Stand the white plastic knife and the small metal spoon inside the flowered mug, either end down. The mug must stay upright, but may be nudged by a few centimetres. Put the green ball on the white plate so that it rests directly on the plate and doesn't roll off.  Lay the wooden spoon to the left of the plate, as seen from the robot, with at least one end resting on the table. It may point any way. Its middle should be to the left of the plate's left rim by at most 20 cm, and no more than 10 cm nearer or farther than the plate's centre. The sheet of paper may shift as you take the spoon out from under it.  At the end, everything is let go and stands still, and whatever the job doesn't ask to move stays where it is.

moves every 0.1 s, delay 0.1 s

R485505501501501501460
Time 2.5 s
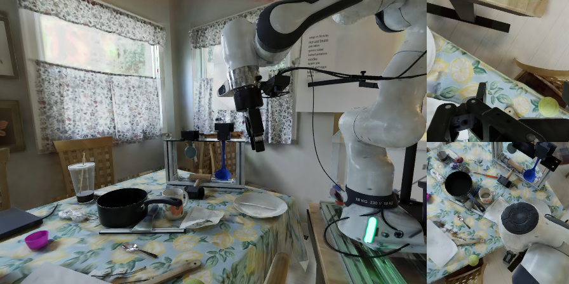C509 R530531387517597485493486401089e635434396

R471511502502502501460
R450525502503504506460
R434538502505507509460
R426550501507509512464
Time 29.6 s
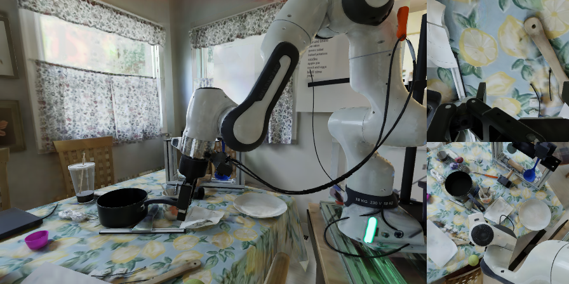C509 R479574383480598501493500400088e583440391

R515520420499509480500
R515523419498509480500
R512526426497509482500
R509527434497508484500
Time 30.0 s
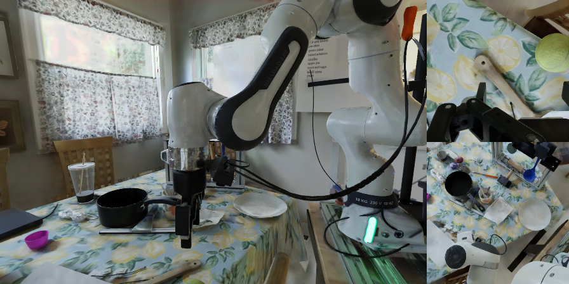C509 R486577359501600500487500401088e579443384

R505528453498506489500
R502528468499505493500
R499522481500504496500
R498515487500504497500
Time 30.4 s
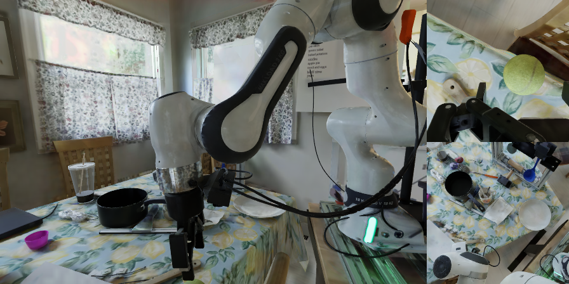C509 R489583347512599498484500401088e574447378

R498509489500504498500
R498505490499504499500
R498505490499503499500
R499505491499503499500
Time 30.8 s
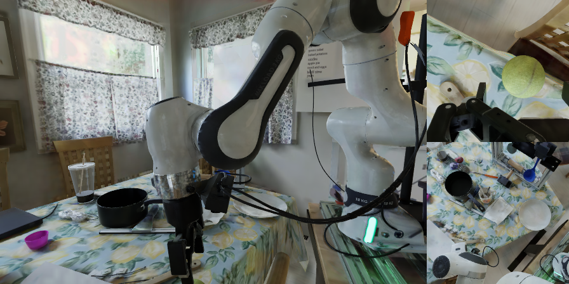C509 R489584346513599498484500401088e572449377

R499505492
R499505494
R499504497
R500502499
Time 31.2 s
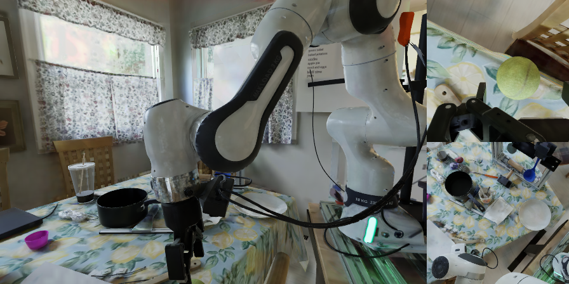C509 R489586344514599497481500402088e571450376

hold
hold
hold
hold
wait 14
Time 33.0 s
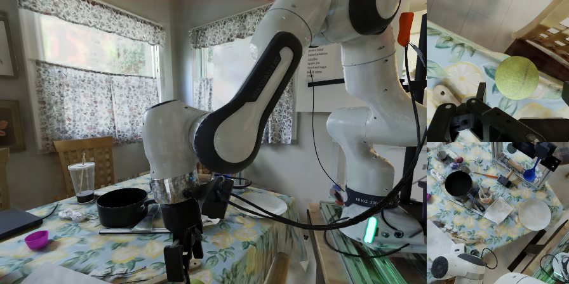C509 R489586344514599497481500402088e571450376

hold
R500509499
R498518498499500500500
R496528496
R493538495
R491546495
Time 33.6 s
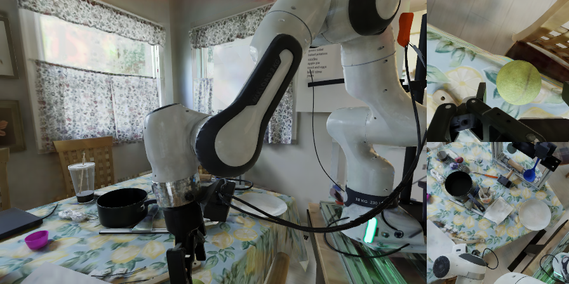C509 R490588344515599497480500402088e570451376

R491550496
R490542497
R489532497498498502500
R487520497497498502500
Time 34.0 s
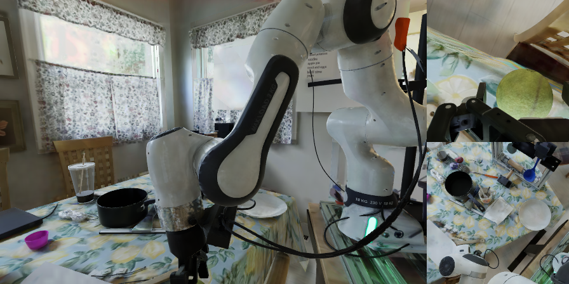C509 R491599344515599498480501402088e566455373

R487513496497498502500
R488508497498498501500
R489506497
R491504498499498501460
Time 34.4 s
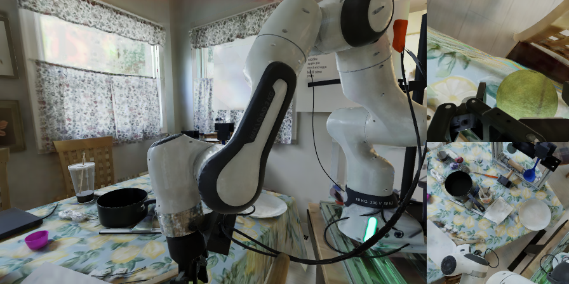C509 R491601344514599497480500402088e565457372

R493502501500498501460
R493502501500498501460
R493502501500498501460
R493502501500498501460
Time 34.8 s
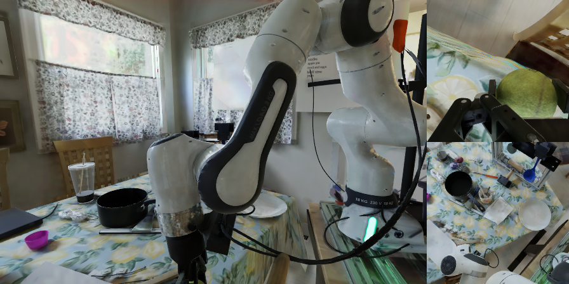C509 R490601344514599497480500402067e565457372

R494502501500498501460
R494502501500498501460
R494503501500499501460
R495503501
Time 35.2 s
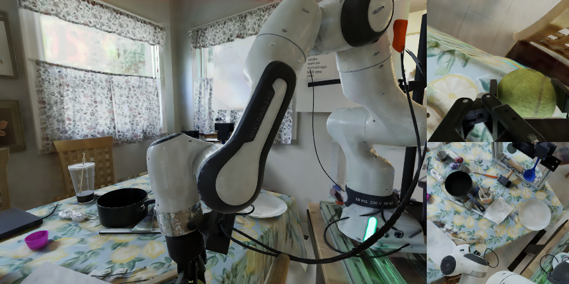C509 R490601344514599497480500402065e565457372

R496504500
R497504499
R499503499
R499502499
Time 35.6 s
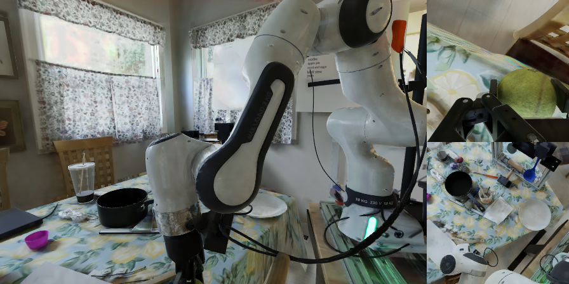C509 R489601344513599497481500402065e564457372

R500502499
R500502499
R505492508501499500490
R510483516501498500490
R521474538501497501490
R532466557500496502490
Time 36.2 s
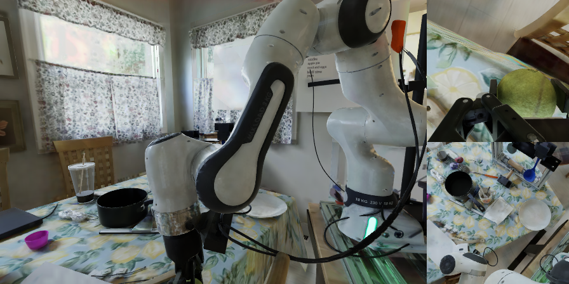C509 R489601345513599498482501402065e565456374

R544463574500495503490
R552462582499495503490
R559464584499495504490
R562467583498495504490
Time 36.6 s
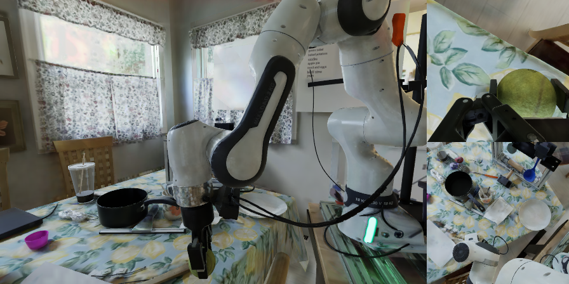C509 R495595366511599501487502401065e572448382

R563471581498495504490
R563473579498494504490
R562476578497494504490
R561479576497494504490
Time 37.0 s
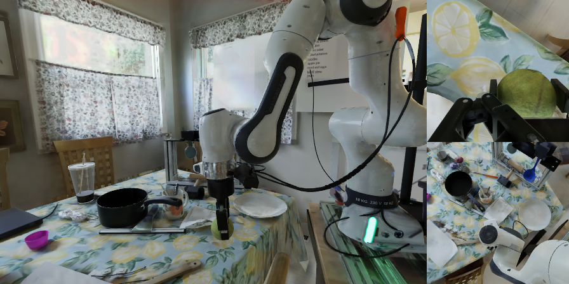C509 R509590393508600502493503400065e584439394

R560483574497495505490
R558486573497495505490
R557492570496494505490
R555496569496494505490
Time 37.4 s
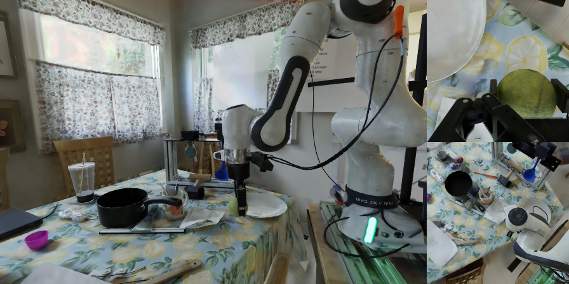C509 R524587419505600503498503400065e596435404

R552503566496494505490
R549508564497495505490
R541513555498495504490
R535517548499496503490
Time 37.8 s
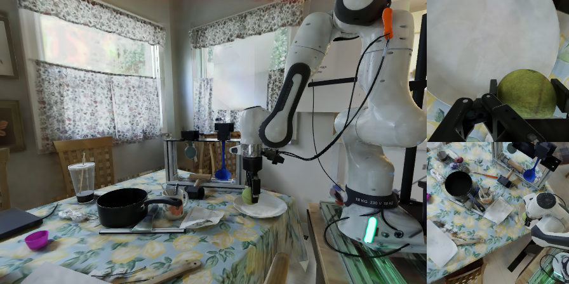C509 R538589443502600502504502400065e602434411

R524522534499497501490
R517525524
R510524514
R504522508
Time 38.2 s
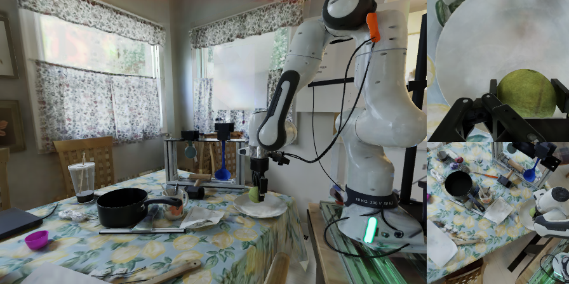C509 R546594454500600500507500400065e596436412

R502517502
R502512498499501500490
R502506498
R502501499
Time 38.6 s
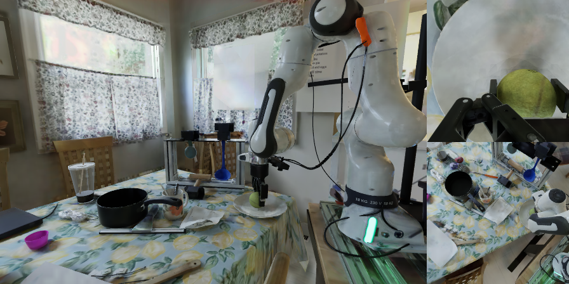C509 R546600455501600501509501400065e587438411

R501498500
R501497500499502502490
R501497499
R501497499
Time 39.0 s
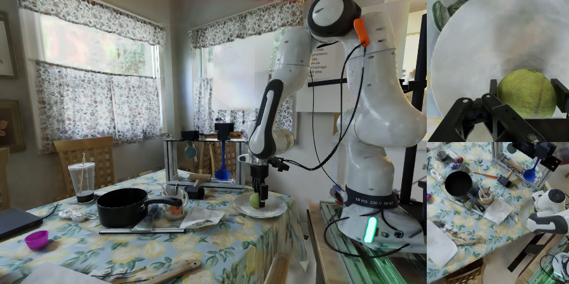C509 R546600455502600501509501400065e586439412

R501497498
R500497498
R500497498
R500497498
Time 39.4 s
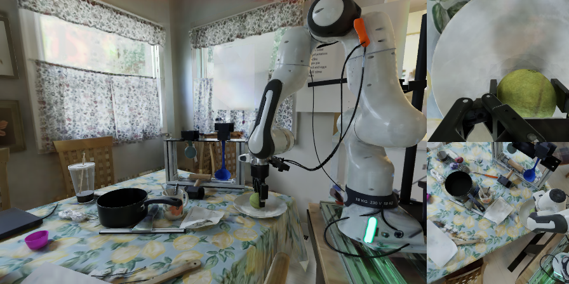C509 R547600455501600500507500400065e586439412

R500498498
R501498497
R501499497
R502500497
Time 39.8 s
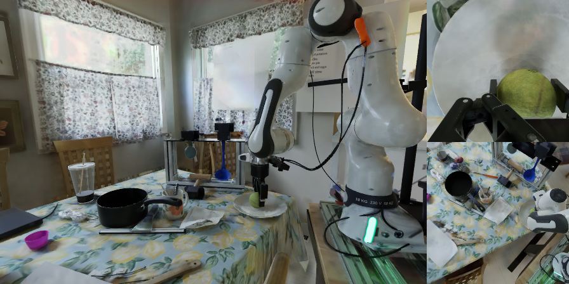C509 R546600455500600500507500400065e586439412

R501500498
hold
hold
hold
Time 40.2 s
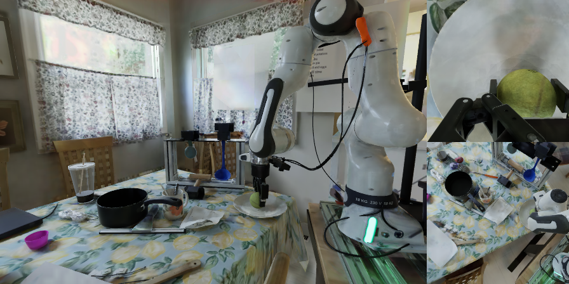C509 R547599454500600500507500400065e587438412

hold
R500500501500500500523
R500500501500500500524
R500500501500500500524
R500500501500500500517
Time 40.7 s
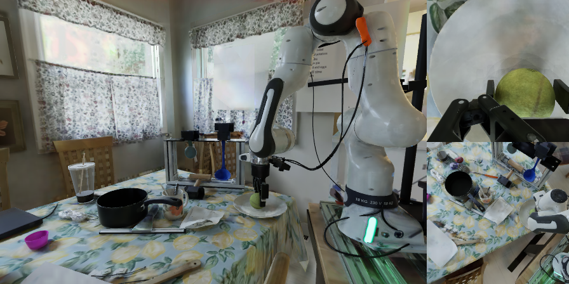C509 R547599454500600500507500400071e587438412

R500500501500500500508
hold
hold
hold
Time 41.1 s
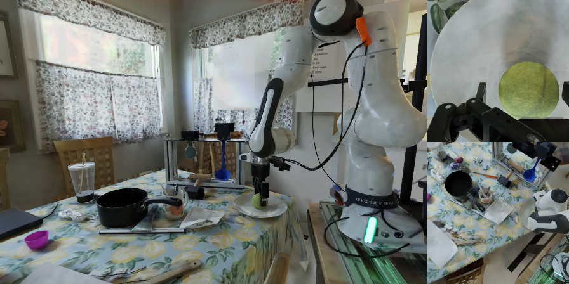C509 R547599454500600500507500400088e587438412

hold
hold
hold
hold
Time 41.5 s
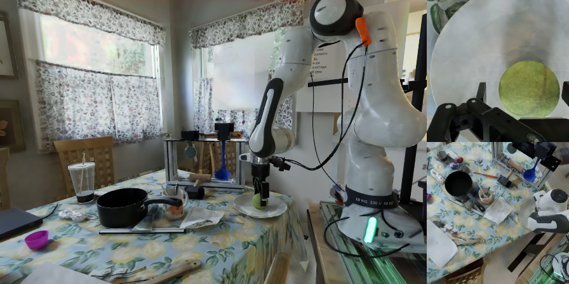C509 R547599454500600500507500400088e588438412

R498488498
R496476495
R490467491499499500500
R485463483498499500500
R477464475497498500500
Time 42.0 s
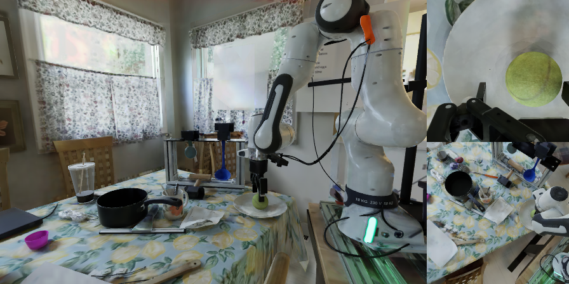C509 R544594456500600502510502401088e594436412

R471466473498497499500
R458473463499494497460
R446479455501492496460
R441490444501491495460
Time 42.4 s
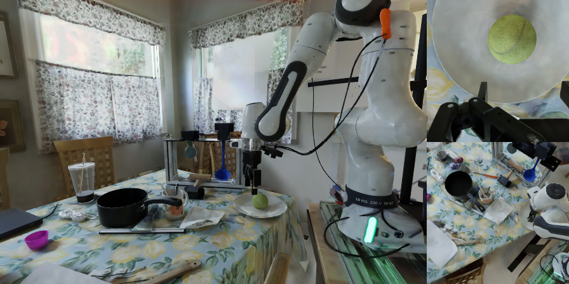C509 R534584448497600500517500401081e605434412

R440500437502492494469
R443509433501493494478
R445516433502494494487
R447520433502494494500
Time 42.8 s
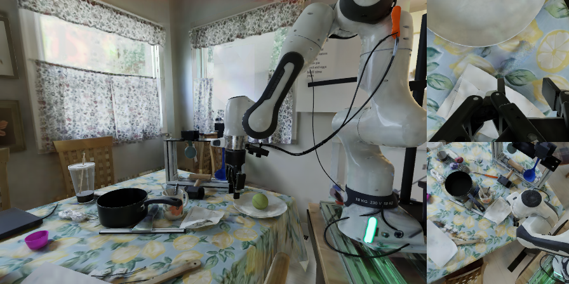C509 R515580428496600499528500404047e599434406

R448522432502494494500
R448522431502494494500
R447522430502494494500
R447522430502494494500
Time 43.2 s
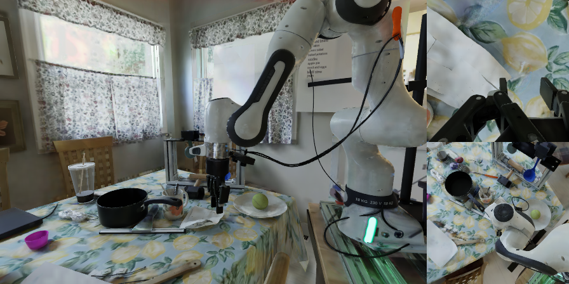C509 R499582406496600499538500407045e587438398

R446522429502494495500
R448524431502495495500
R450525432502495495500
R456527440502496495500
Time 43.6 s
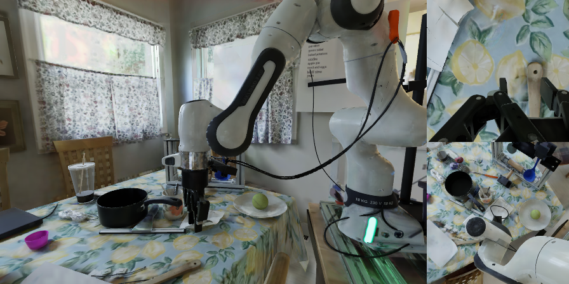C509 R483584384497600498547500412045e576444390

R461529448502497495500
R473531464503498496500
R482532477503499496500
R492527488503501496500
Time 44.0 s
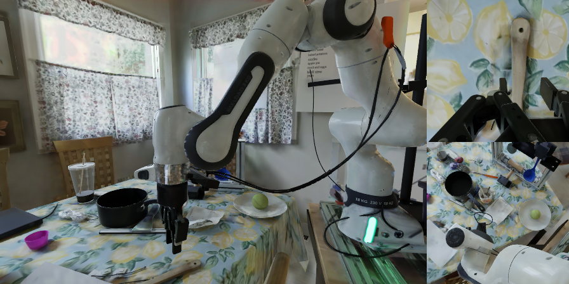C509 R472588370497600498552500415045e567450384

R497521494503502496500
R500516496503502496500
R502513496502502497500
R504512496502502496500
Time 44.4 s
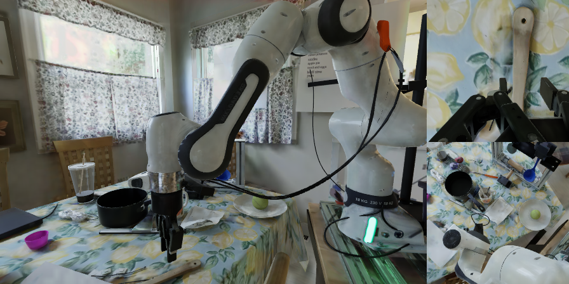C509 R470591368497600498553500415045e563454383

R504512496502502496500
R504511497502502497500
R502508497502502498500
R501505500
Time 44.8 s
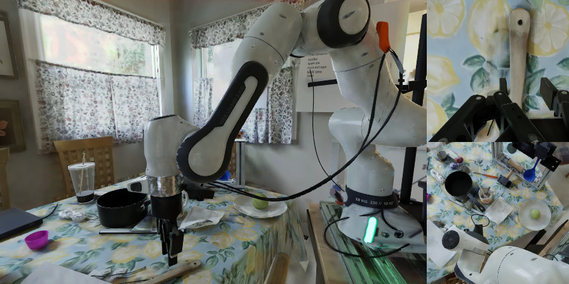C509 R471593367499600499552499415045e562455382

R500501502
R499498503
R500497503
R500498502
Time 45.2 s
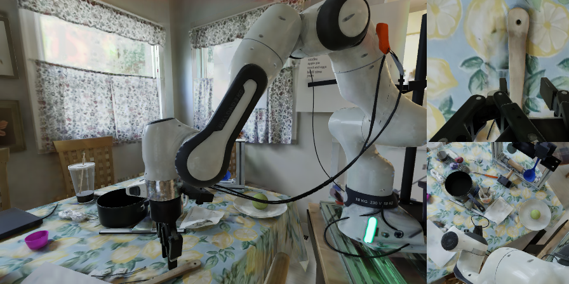C509 R471595367500600500551500414045e562456381

R501499501
R502499501
R502499501
R502499501
R502499500
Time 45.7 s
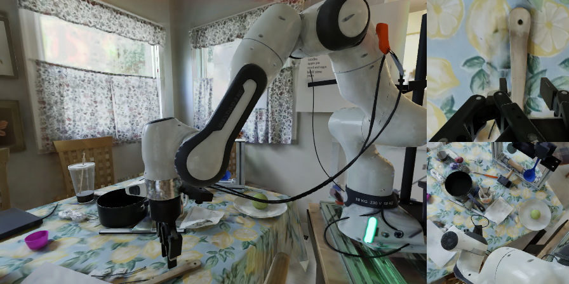C509 R470595367500600500551500414045e562456381

R502499500
R502499500
R502499500
R502499500
R502499500
R502499500
R502499500
R500505499499499500500
R497511497498498501500
R496518497498498501500
R494525496498497501500
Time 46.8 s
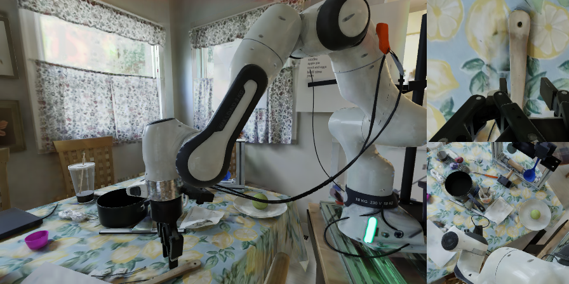C509 R471595368501600500551500414045e562456381

R492531497498498501500
R491535498498498502500
R489531499497498502500
R488525498497498502500
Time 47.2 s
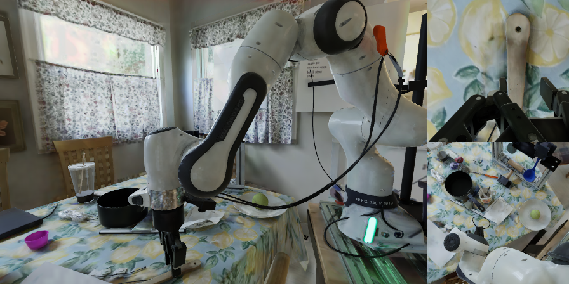C509 R473601367502600501552500415045e559458380

R487518498497498502500
R486513497497498503500
R486511496497498503500
R487510496497498502500
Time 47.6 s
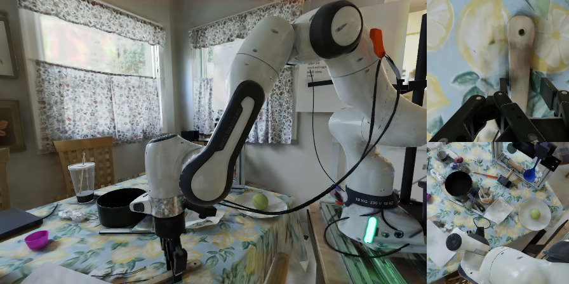C509 R473604367502600501552500415045e558460380

R487510497497498502500
R487510497497498502500
R490506499498498502460
R492503500499498502460
